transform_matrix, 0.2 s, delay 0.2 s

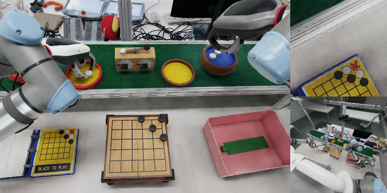R 625 -317 191, -11 23 -97, 91 42 -1, 0, tips -37 124 190, -34 138 194, -24 122 123, -45 121 109, -64 116 91. L 684 145 20, -22 -51 -83, 95 -29 -7, 27, tips 40 109 195, 36 150 197, 26 121 120, 47 120 105, 66 113 87. Camera 194 -24 623, 52 -8 -85, -7 -100 5
right matrix: -0.401 0.909 -0.113 0.625 0.879 0.416 0.233 -0.317 0.259 -0.006 -0.966 0.191; gripper: 0.000; thumb: -0.037 0.124 0.190; index: -0.034 0.138 0.194; middle: -0.024 0.122 0.123; ring: -0.045 0.121 0.109; little: -0.064 0.116 0.091
left matrix: 0.204 0.955 -0.217 0.684 0.812 -0.289 -0.506 0.145 -0.546 -0.073 -0.835 0.020; gripper: 0.027; thumb: 0.040 0.109 0.195; index: 0.036 0.150 0.197; middle: 0.026 0.121 0.120; ring: 0.047 0.120 0.105; little: 0.066 0.113 0.087

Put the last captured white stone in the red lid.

right matrix: -0.399 0.910 -0.114 0.625 0.879 0.415 0.234 -0.317 0.260 -0.007 -0.966 0.191; thumb: -0.037 0.123 0.190; index: -0.034 0.137 0.193
left matrix: 0.195 0.958 -0.212 0.684 0.815 -0.279 -0.508 0.146 -0.546 -0.073 -0.835 0.016; gripper: 0.040; thumb: 0.040 0.108 0.196; index: 0.036 0.152 0.198
